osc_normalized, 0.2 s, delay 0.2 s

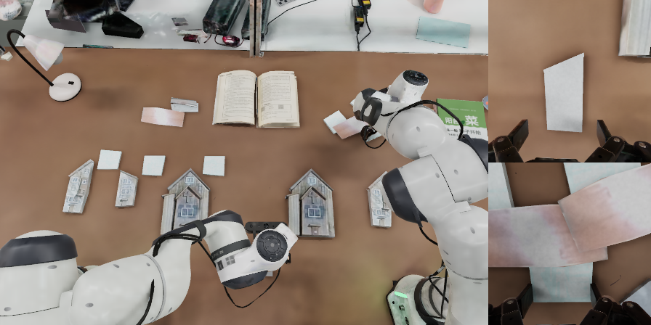R 586 -462 10, -2 -1 -100, 45 -89 0, 73. L 97 -41 70, 0 1 -100, 4 -100 -1, 87. Camera 1 4 1129, 38 2 -93, 3 -100 -1

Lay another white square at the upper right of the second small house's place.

[-0.014, -0.011, 0.063, -0.100, 0.207, 0.003, 0.25, 0.000, 0.000, 0.000, 0.000, 0.000, 0.000, -1.00]
